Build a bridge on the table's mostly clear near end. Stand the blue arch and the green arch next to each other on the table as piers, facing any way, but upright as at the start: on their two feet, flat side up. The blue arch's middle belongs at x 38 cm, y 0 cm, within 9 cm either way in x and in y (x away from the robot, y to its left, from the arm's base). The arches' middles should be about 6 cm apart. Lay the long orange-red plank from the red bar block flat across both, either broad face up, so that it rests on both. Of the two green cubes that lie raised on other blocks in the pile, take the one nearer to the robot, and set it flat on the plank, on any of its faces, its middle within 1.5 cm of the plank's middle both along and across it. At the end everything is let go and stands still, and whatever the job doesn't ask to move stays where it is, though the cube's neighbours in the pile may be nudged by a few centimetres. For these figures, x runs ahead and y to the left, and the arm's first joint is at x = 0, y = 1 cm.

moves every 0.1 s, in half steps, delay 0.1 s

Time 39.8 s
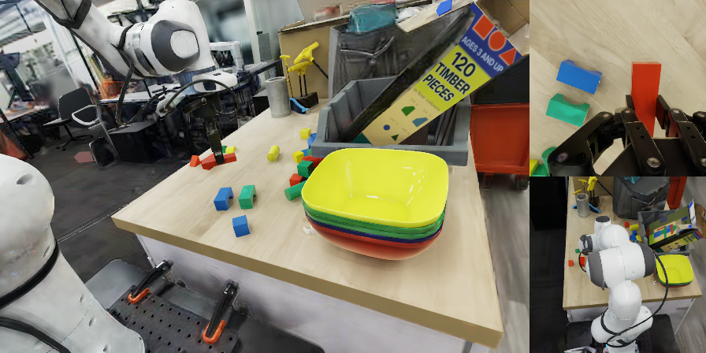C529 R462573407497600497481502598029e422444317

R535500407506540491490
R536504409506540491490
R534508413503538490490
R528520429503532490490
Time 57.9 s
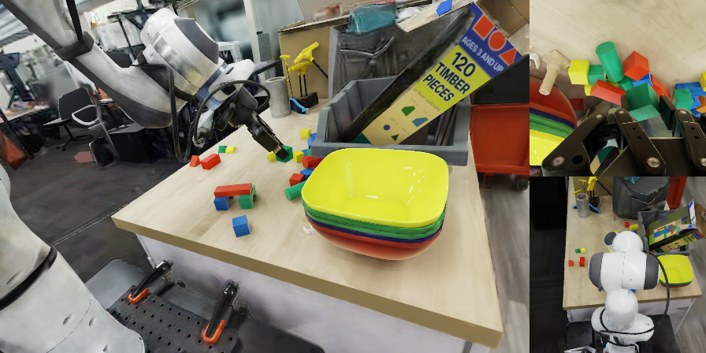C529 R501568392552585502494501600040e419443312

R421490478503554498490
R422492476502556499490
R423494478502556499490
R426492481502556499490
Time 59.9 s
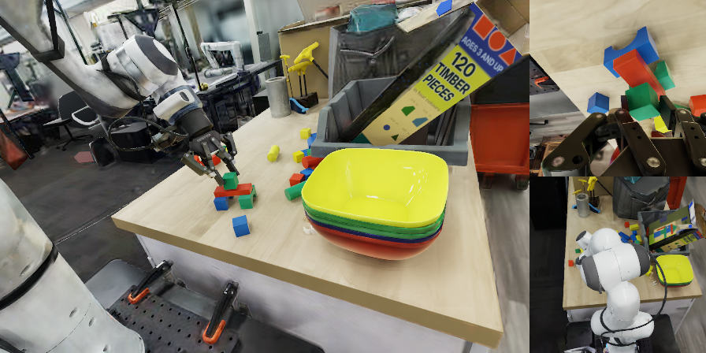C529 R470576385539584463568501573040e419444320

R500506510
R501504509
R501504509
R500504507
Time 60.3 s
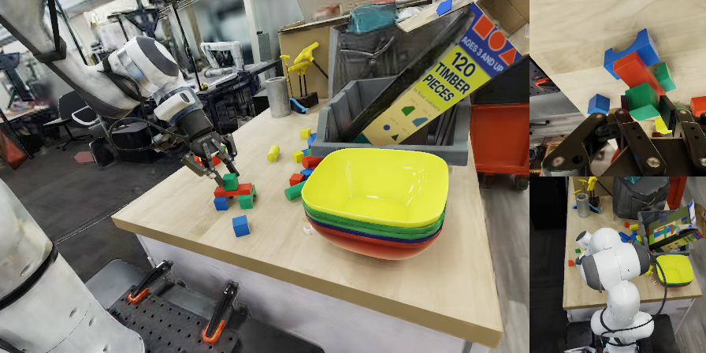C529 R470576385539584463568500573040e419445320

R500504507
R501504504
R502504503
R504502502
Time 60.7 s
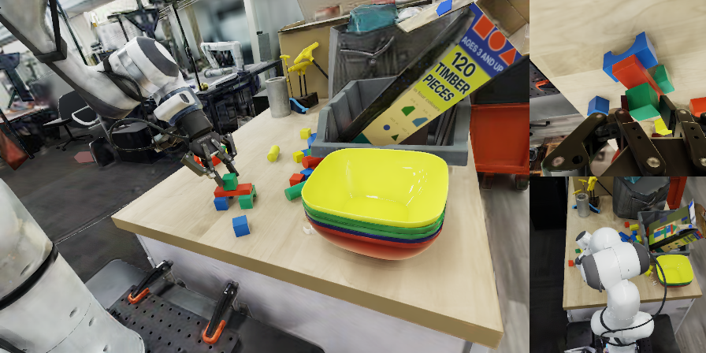C529 R470577386539585463569500573040e419445321

R504502499
R503500500
R503500500499498498517
R502500499499498498517
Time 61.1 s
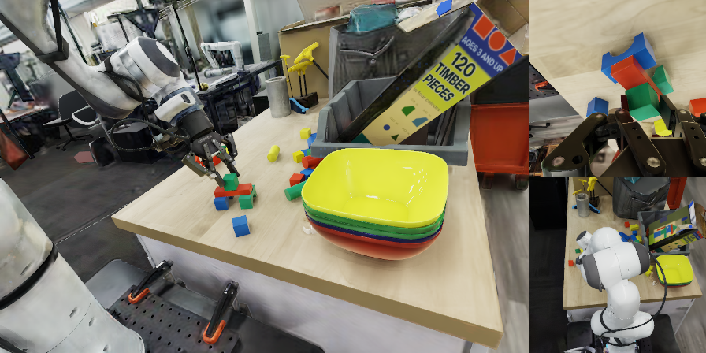C529 R470577386538585464569500573040e420445321

R502500499499498498517
R502500499500500500512
hold
hold
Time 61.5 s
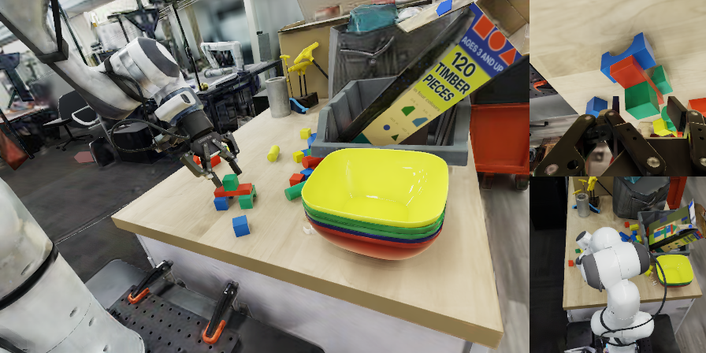C529 R470577386539585464568500573057e419445321

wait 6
R495480503
R490460507
R483430514500500500531
R474404516498500501531
R466382514497500502529
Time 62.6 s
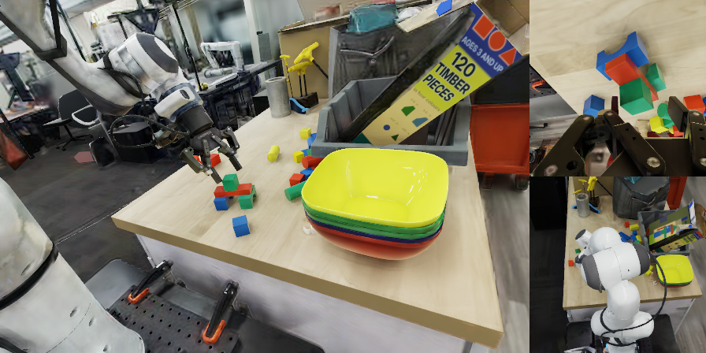C529 R470572389539585465569498573068e418444319

R462374512497500502519
R466404504497498502510
R473440497
R480470489493498505500
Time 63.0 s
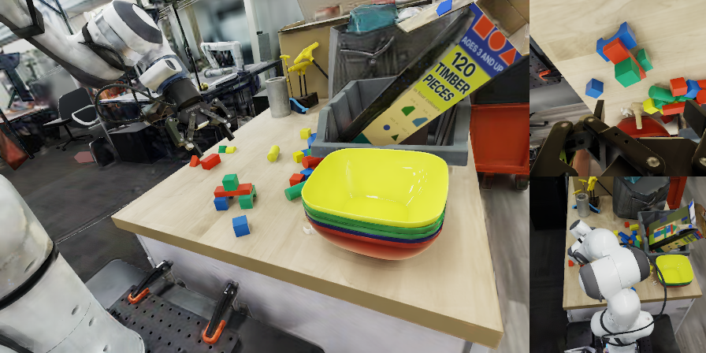C529 R467558393541585466568496573088e414444314

R484488484493500505500
R485492486492500506500
R485492486493500505500
R487492492495500503500
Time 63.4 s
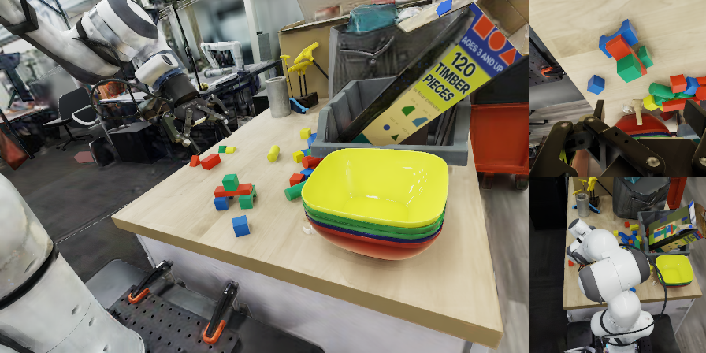C529 R466558391540585465568498573088e413443313

R492492496
R496492498
R500494497
R502496499
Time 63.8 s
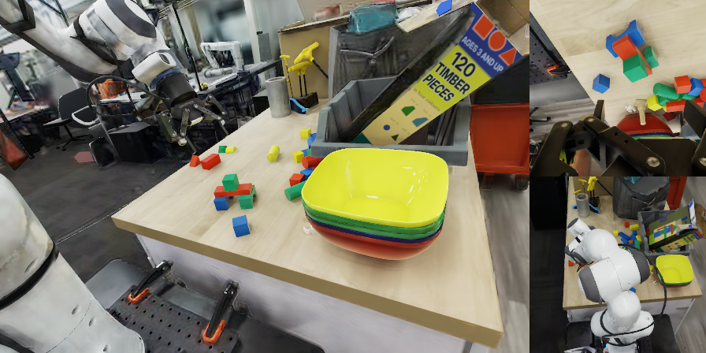C529 R465557391539584464568500573088e412443312

hold
hold
hold
hold
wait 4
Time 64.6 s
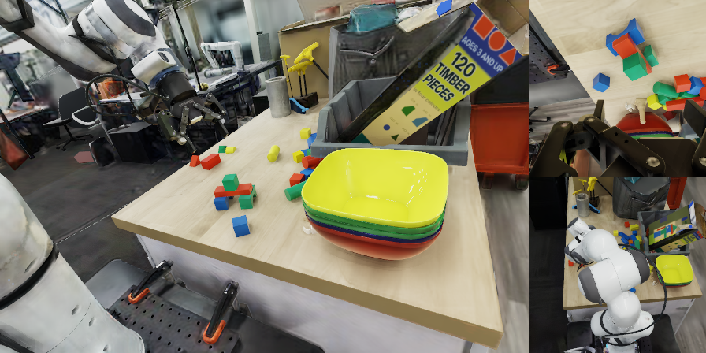C529 R465556391539584464568500573088e412443312

hold
hold
hold
hold
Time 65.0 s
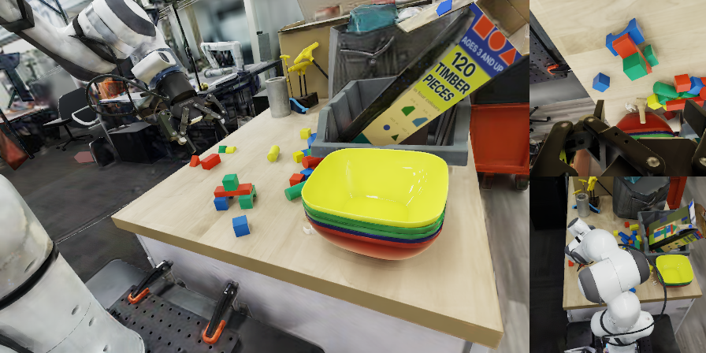C529 R465556391539584464568500573088e412443312

hold
hold
hold
hold
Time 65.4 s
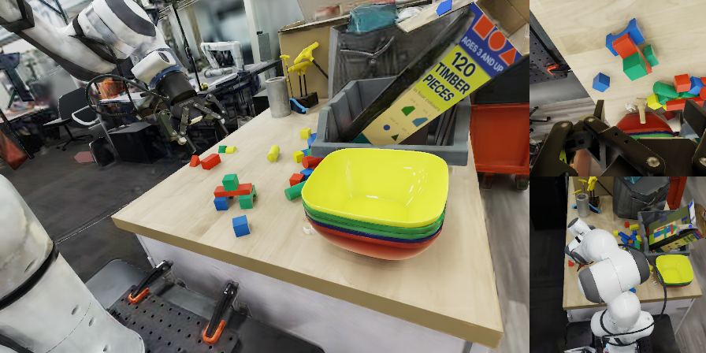C529 R465556391539584464568500573088e412443312

hold
hold
hold
hold
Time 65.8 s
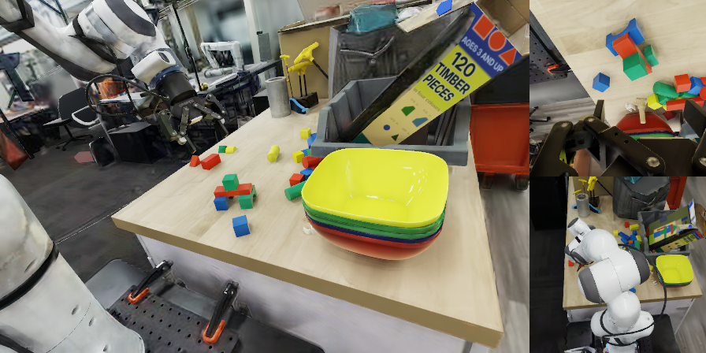C529 R465556391539584464568500573088e412443312

done
